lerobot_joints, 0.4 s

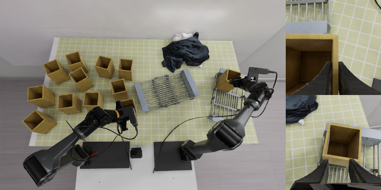R joints -48 97 -88 25 51 -46, 352 -578 228, 60 -19 -77, -21 -97 8, 30. L joints -45 72 -59 -17 52 36, 181 30 198, 20 -48 -85, -97 -24 -9, 6. Camera 3 0 982, 35 -5 -94, -4 -100 4
{"right_j1.pos": -47.5, "right_j2.pos": 96.9, "right_j3.pos": -87.8, "right_j4.pos": 24.9, "right_j5.pos": 51.5, "right_j6.pos": -46.3, "right_grip.pos": 30, "left_j1.pos": -45.1, "left_j2.pos": 72.0, "left_j3.pos": -59.3, "left_j4.pos": -16.5, "left_j5.pos": 51.8, "left_j6.pos": 36.4, "left_grip.pos": 6}

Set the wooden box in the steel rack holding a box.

{"right_j1.pos": -44.5, "right_j2.pos": 87.2, "right_j3.pos": -78.2, "right_j4.pos": 27.3, "right_j5.pos": 50.8, "right_j6.pos": -53.9, "right_grip.pos": 30, "left_j1.pos": -44.8, "left_j2.pos": 76.7, "left_j3.pos": -68.8, "left_j4.pos": -17.6, "left_j5.pos": 54.2, "left_j6.pos": 45.4, "left_grip.pos": 0}
